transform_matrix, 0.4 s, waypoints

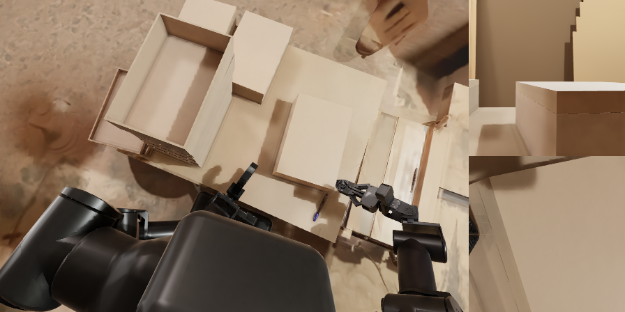R 374 -333 63, 20 72 -67, 97 -26 1, 0. L 315 2 111, 97 -24 -1, -1 0 -100, 103. Camera 157 29 951, 18 7 -98, 39 -92 0
right matrix: 0.169 0.966 0.197 0.374 0.646 -0.260 0.717 -0.333 0.744 0.006 -0.668 0.063; gripper: 0.000
left matrix: -0.239 -0.009 0.971 0.315 -0.971 -0.004 -0.239 0.002 0.006 -1.000 -0.008 0.111; gripper: 0.103

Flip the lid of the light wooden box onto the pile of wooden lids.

right matrix: 0.170 0.967 0.192 0.362 0.646 -0.257 0.719 -0.312 0.744 0.001 -0.668 0.060
left matrix: -0.238 -0.005 0.971 0.317 -0.971 -0.005 -0.238 0.002 0.006 -1.000 -0.003 0.113
